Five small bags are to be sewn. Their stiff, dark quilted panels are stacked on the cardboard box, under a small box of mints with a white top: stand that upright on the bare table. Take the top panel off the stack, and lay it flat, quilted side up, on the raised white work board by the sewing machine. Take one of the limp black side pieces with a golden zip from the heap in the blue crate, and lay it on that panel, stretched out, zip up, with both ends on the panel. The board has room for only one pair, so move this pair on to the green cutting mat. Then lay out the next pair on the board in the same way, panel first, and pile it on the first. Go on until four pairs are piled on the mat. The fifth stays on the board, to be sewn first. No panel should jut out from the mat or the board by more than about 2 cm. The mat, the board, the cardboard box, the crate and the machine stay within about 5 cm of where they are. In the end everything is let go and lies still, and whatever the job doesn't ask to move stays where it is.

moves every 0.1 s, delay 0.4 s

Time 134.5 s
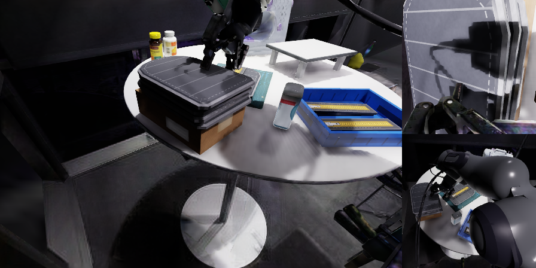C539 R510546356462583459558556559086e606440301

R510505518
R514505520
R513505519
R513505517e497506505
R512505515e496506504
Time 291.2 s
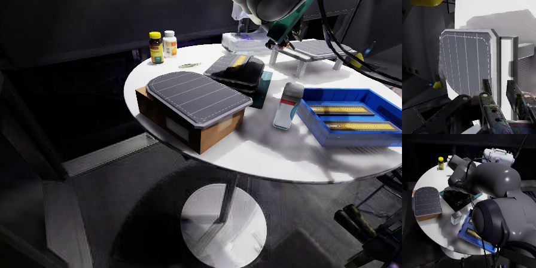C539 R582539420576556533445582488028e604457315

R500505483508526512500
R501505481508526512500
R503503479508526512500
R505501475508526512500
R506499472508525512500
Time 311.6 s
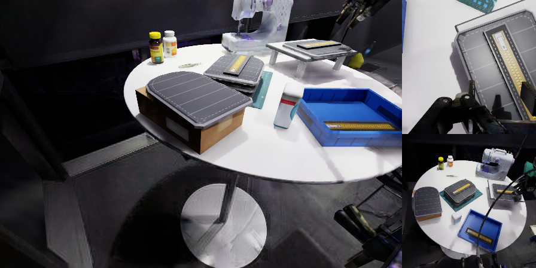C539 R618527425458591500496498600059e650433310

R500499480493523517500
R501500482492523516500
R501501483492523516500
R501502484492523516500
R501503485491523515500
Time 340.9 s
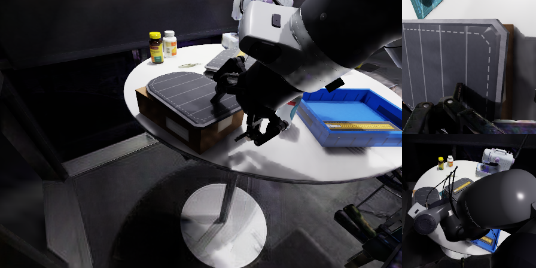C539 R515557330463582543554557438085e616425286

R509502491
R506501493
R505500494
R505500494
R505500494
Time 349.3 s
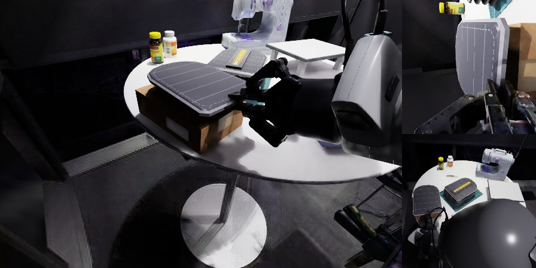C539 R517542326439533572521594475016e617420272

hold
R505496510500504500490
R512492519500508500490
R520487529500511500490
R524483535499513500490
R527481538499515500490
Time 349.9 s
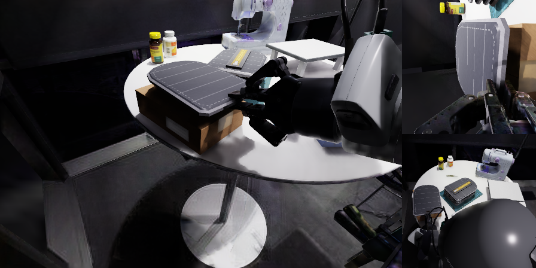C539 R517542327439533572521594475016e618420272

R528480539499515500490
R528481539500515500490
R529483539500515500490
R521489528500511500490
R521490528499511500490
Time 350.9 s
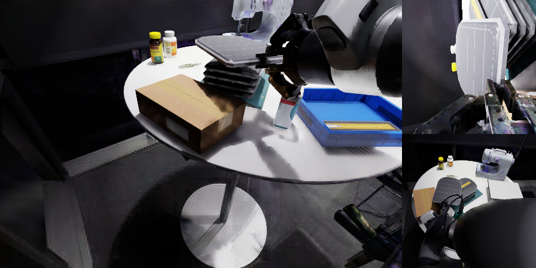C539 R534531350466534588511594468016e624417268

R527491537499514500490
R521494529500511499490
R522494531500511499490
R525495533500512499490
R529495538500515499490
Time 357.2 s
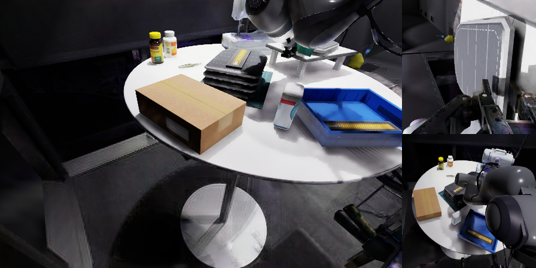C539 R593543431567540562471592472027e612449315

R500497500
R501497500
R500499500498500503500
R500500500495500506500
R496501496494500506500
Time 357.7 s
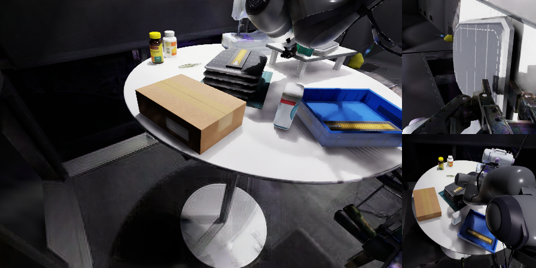C539 R593543431567541562471591472027e613449314

R494501491494501505500
R489500485494501502500
R485499481495501501500
R484493472492498501533
R487487463489496501533
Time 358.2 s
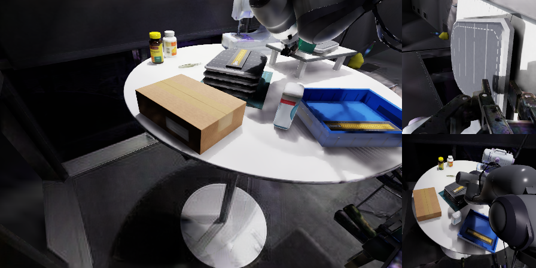C539 R592542431564545562466589471027e614447314

R492487466490496501530
R496486461488494502521
R500488457486492503511
R502489451484491504500
R505491462487493503500
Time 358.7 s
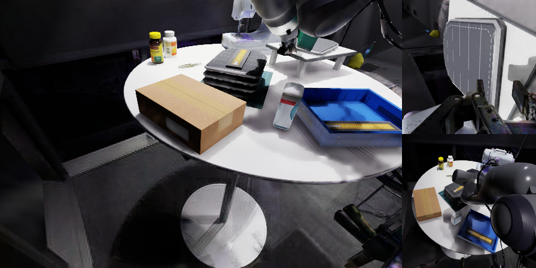C539 R586541424561550562464586465045e616443311

R507491460487493502500
R507494457486492503500
R506496451485491504500
R505495461488493503500
R507494460488493502500
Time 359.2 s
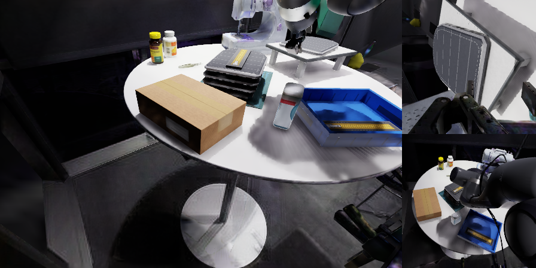C539 R584536411552561560464579451061e621431301

R507496457487492503500
R508497453486491504500
R507496464489493503500
R509495463489492503500
R508496460488491504500
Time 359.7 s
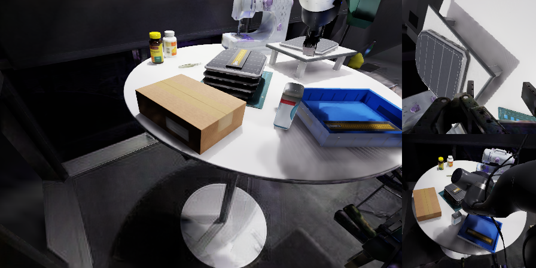C539 R585535396544571556466570438061e627423290

R509497455486490505500
R507495466490492504500
R508494466490491504500
R508496463488490504500
R508498460487490505500
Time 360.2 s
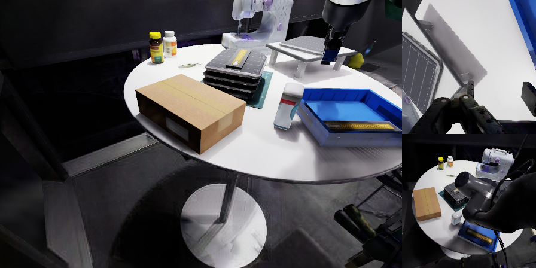C539 R588537381535580548469558425061e632417278

R510497458486488506500
R511497458485487507500
R509496464487488506500
R506495467487488507500
R502496469488487507500
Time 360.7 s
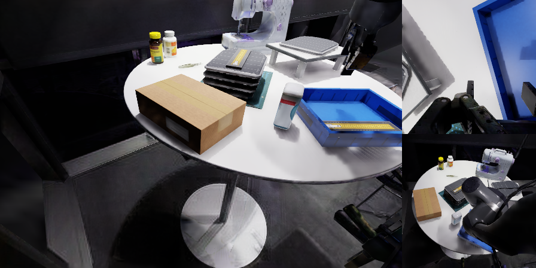C539 R591538367527588540474546415061e635414266

R499496473488488507500
R496496482492490506500
R495496485491491506500
R494496487491491506500
R494496488490491506500
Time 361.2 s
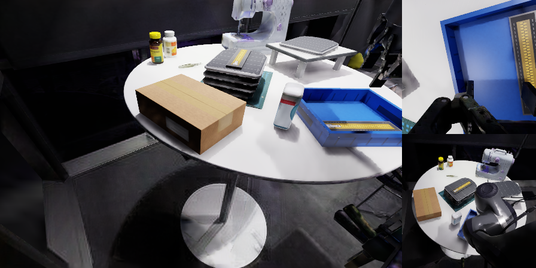C539 R598540351516596525484527405061e639413252

R493495491492493504500
R493495491491492504500
R492495491490491505500
R493495490488490506500
R493494492489491505500
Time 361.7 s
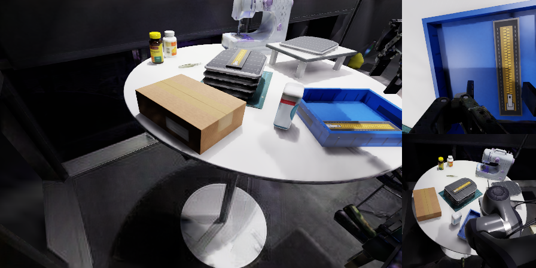C539 R599541345509598517491518402061e643413248

R492493493490492505500
R490492494490492505500
R488492497492493505500
R487491500494495504500
R486491502495496503500
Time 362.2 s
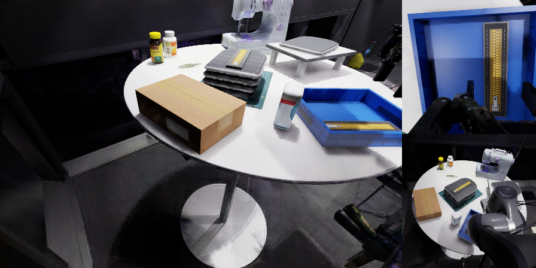C539 R601542342505599509497509400061e644413249

R486491502496497503500
R486491503496497503500
R487491503497497503500
R489492504497498502500
R492496503
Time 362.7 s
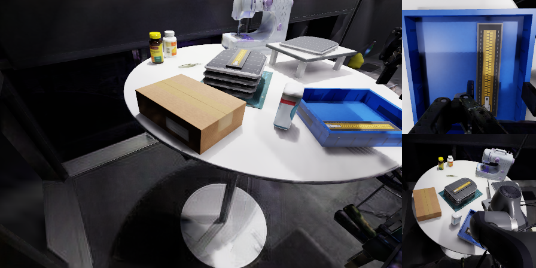C539 R602543340503600503502503400061e645413249

R496500502
R498503501
R500504500
R501503500
hold
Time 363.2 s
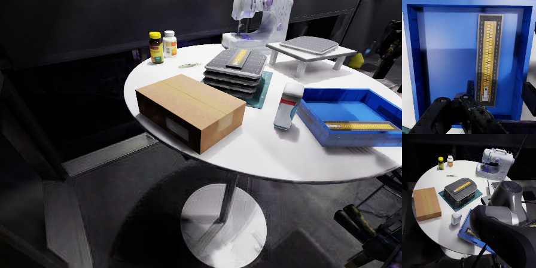C539 R599540340500600501504501400061e646413249

hold
hold
hold
R500508501
R500517501502500501500
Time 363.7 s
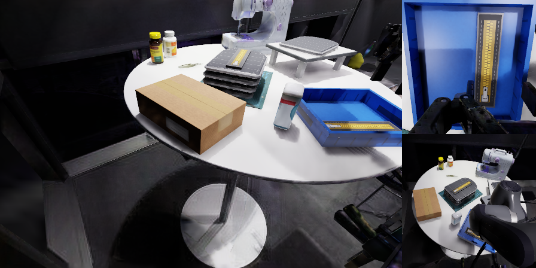C539 R598541341501600499504499400061e645412252

R500532501
R500544499502501501500
R501540498
R500539498
R499534499
R499530499
R499527499
R499523499
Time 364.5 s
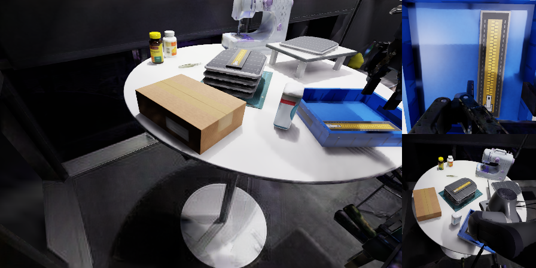C539 R598549341500600500504500400061e642412257

R499519499
R499516498
R499513498
R499512498
R500511499
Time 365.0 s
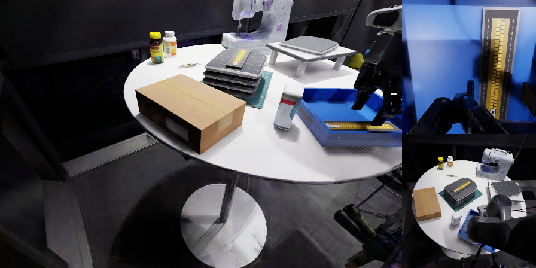C539 R598560341499600500504500400061e638414267

R500512499
R500509498
R500507498
R500504498
R500502499
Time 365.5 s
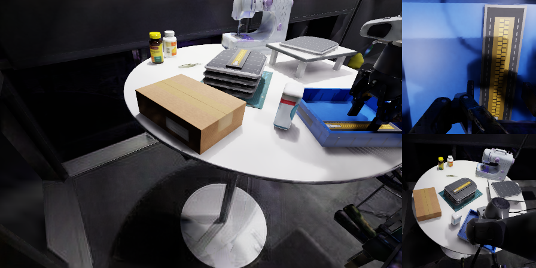C539 R598564341499600500504500400061e636414271

R500502499
hold
R500502498
R500502497
R500501498
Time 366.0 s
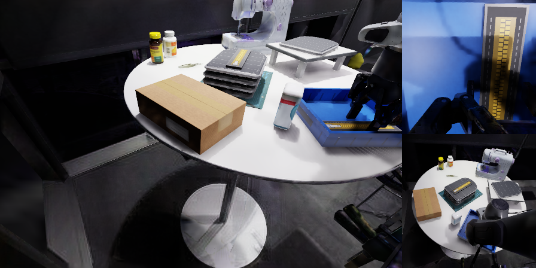C539 R598566341499600500504500400061e635415272

hold
hold
hold
hold
R500499500500500501460
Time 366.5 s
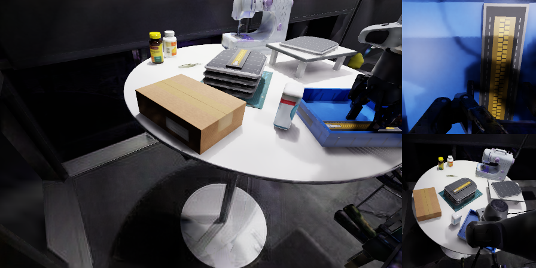C539 R598567341499600501503501400061e635415272

R500499500500500501460
R500499500500500501460
R500499499500500500460
R500499499500500500460
R500499499500500500460
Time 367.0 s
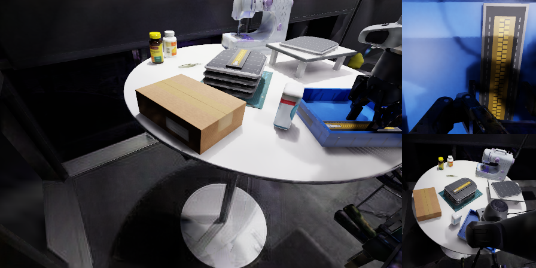C539 R598567341499600501503501400052e635415272

R500499500500500500460
hold
hold
hold
hold
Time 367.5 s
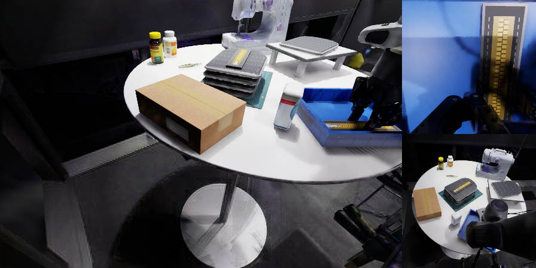C539 R598567341499600501503501400043e635415272

R501488500
R501477500
R501461499
R502447498
R502447498
R501452499
R501469498
R501483498
R501494498
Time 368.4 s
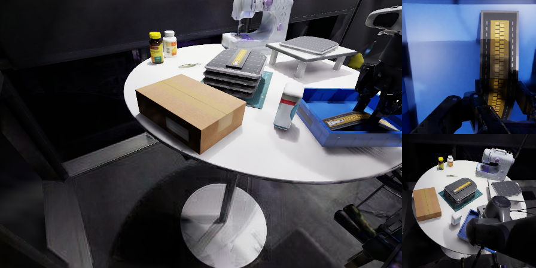C539 R598560341500600502503502400043e638414266

R501499498
hold
hold
hold
hold
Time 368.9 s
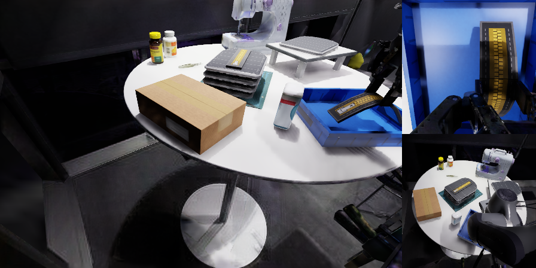C539 R598548341499600504503504400043e643412255

R499499503
R499499503
R500500503
R500501502
hold
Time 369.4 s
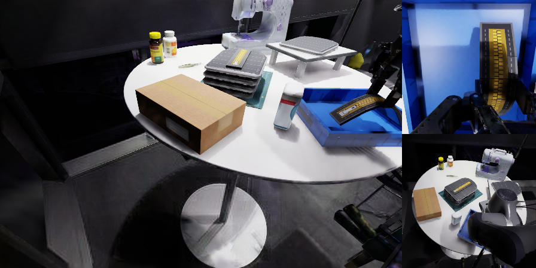C539 R598548340500600502503502400043e643412255

hold
hold
hold
hold
hold
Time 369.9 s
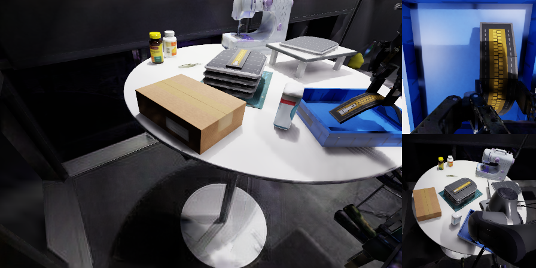C539 R598548341499600501503501400043e643412255

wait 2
R499495510500498501490
R499490521500495500490
R499486533500492500490
R500484541500491500490
R501485545499490499490
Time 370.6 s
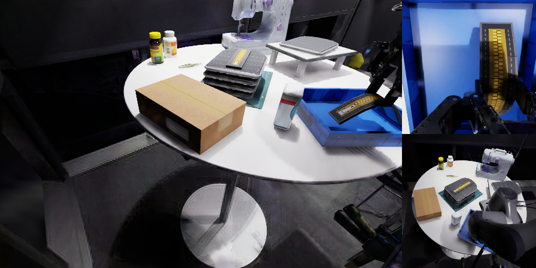C539 R598548341499600501503501400043e643412256

R503486548499490498490
R505487549499491498490
R506488550499491497490
R506493537499493497490
R506493538500493497490
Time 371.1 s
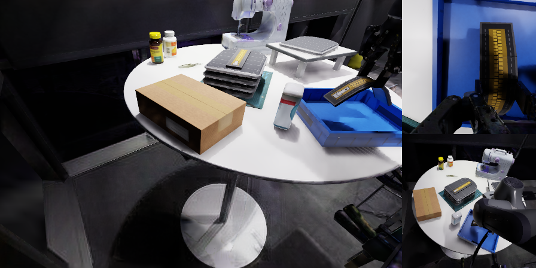C539 R597542353497600502513502401043e642413261

R507492540500493497490
R508490545500492497490
R507492536500494497490
R508493538500494497490
R508493541499493497490
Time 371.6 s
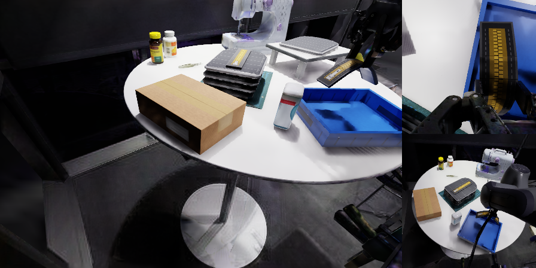C539 R598537367497600501521502402043e639414269

R509491546499492497490
R508494537499494498490
R508495539500495498490
R507495541500494498490
R507493547499493498490
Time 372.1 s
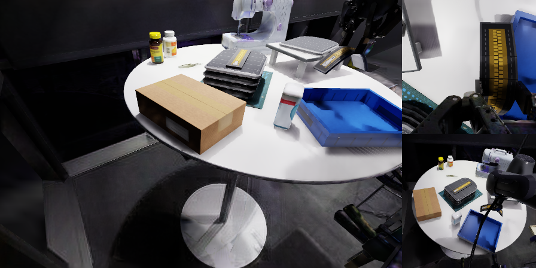C539 R599533381497600501530502405043e637416278

R506495537499495498490
R507496540499495498490
R507496542499494498490
R507494548499493498490
R506496538500495498490
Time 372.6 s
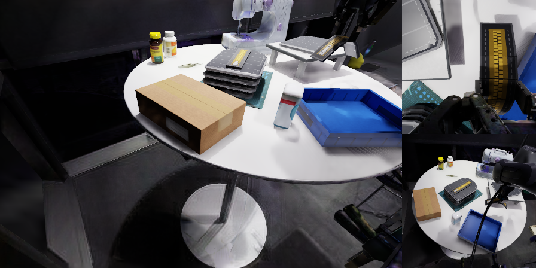C539 R602529395498600501537502407043e635420287

R507497541500494499490
R507498543499494499490
R508497548499493499490
R506498539499495499490
R506500542499494499490
